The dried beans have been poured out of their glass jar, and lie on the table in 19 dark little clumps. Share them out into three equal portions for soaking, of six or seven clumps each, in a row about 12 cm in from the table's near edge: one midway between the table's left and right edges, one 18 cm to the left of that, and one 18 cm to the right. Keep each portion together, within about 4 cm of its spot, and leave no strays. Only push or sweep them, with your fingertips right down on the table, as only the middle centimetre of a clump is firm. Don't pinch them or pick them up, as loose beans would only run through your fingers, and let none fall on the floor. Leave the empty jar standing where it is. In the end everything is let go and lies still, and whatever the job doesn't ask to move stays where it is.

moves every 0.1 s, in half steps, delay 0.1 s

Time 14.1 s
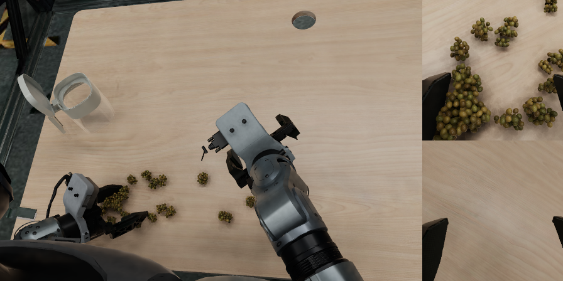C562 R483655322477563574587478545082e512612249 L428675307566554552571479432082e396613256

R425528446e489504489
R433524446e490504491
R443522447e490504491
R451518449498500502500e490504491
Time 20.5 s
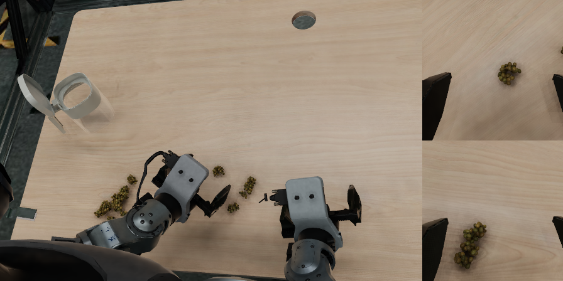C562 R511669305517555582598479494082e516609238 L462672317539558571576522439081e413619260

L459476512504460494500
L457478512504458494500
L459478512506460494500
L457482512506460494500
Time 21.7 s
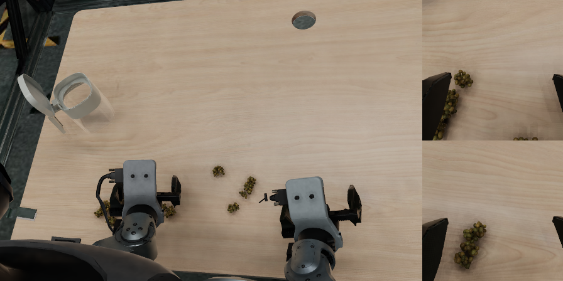C562 R511669305517555582598479494082e516609238 L434671316480559578597523508081e417620250

L450492503504458496500
L450494503504458496500
L450494503504458498500
R482498499500494500500 L460494506506466498500
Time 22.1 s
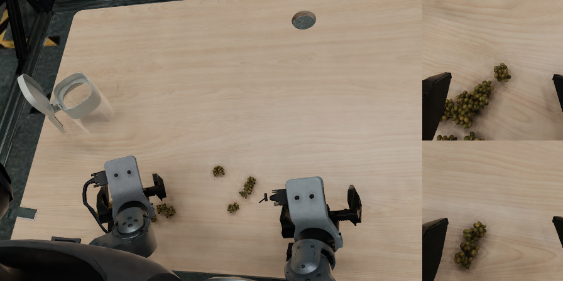C562 R511669305517555582598479494082e516609237 L424671315460559570592524531081e419620250

R464494496498488500500 L470492506506472496500
R442490495494482500500 L485502511506484496500
R430488494494478500500 L495512516506492496500
R424490492492476500500 L501518516506498498500
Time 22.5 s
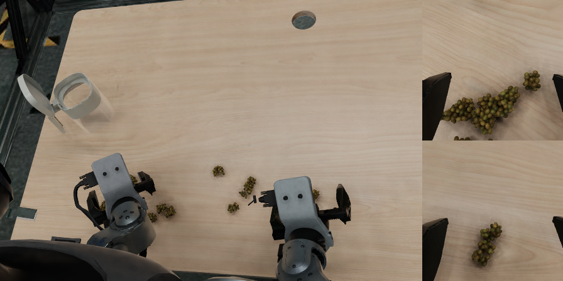C562 R504668304510557582598479503082e517609238 L419673315452558565587525542081e421620252

R424490492492476498500 L503520514506500496500
R422492494492476498500 L496510506506496496500
R422494492494474498500 L488500497504492496500
R420494492494474500500 L479498473502486498500
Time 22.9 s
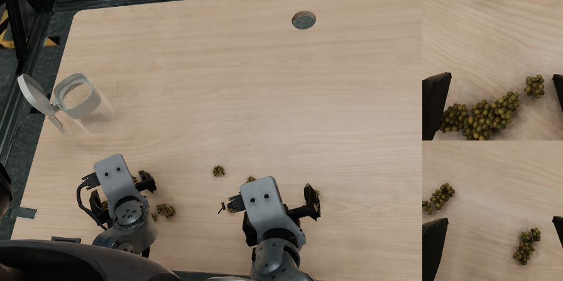C562 R492666303500561580596478517082e516609239 L418675317452557566587522544081e422620253

R422494490494476500500 L470498456502480498500
R428494492494478500500 L472496460502484500500
R438496493494480500500 L478496471500490500500
R460498494496488500500 L489496485
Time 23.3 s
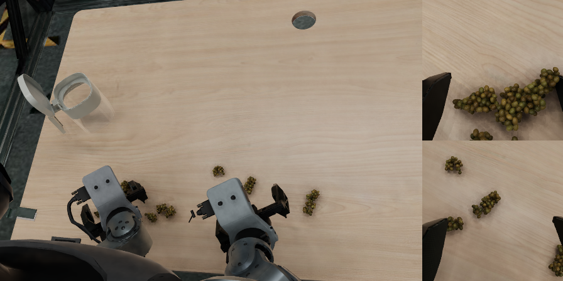C562 R481666302491564577593478530082e515610241 L413675310446557562583522552082e421620249

R476498495498494502500 L498484494
R488498497 L506474498
R490496499 L510474505
R490496499 L519472515508500496500
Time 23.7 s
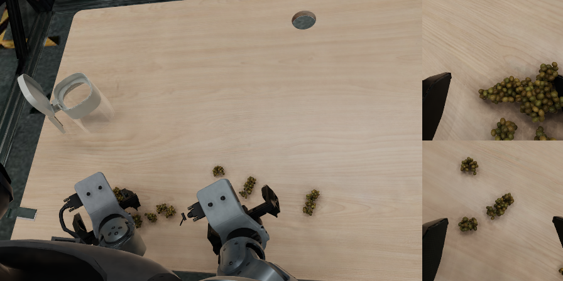C562 R479666302489565576592478532082e514611242 L411674307444559559581525553082e420620247

R490496499 L521476515506500496500
R492496500 L521476515506500498500
R494498500 L521478515506502498500
L521478515506502496500
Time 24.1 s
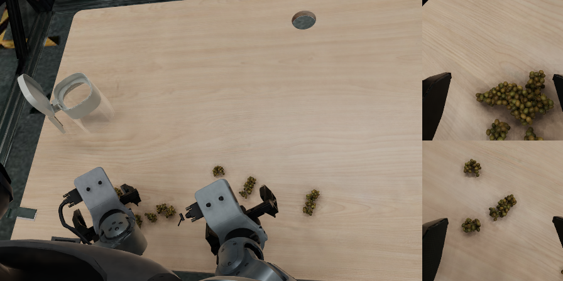C562 R478666302488564576592479532082e514611242 L412672308444559558581525553082e420619246

L521476519506502496500
L519478517506502498500
L515484513506502498500
L513488511506502496500
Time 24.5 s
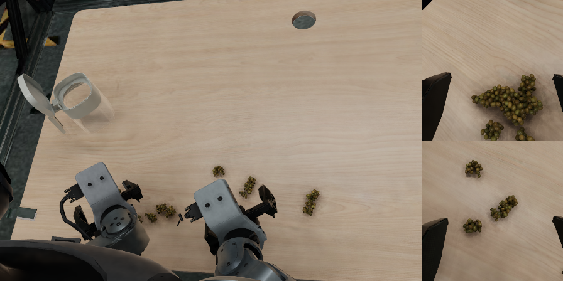C562 R478666302488564576592479532082e514611242 L414670309444559558581525553082e420620247

L511488511508500496500
L512488509506500496500
L512490509506500498500
L510490509
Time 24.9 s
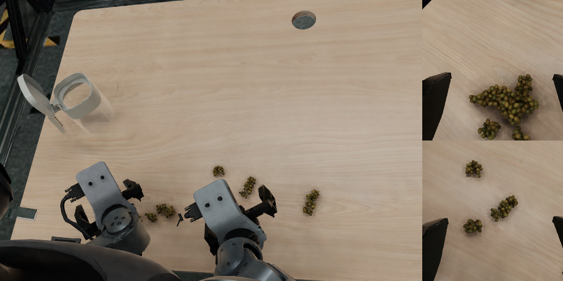C562 R478666302488564576592479532082e514611242 L415669309445559559581523553082e420620247

L506494506
hold
hold
hold
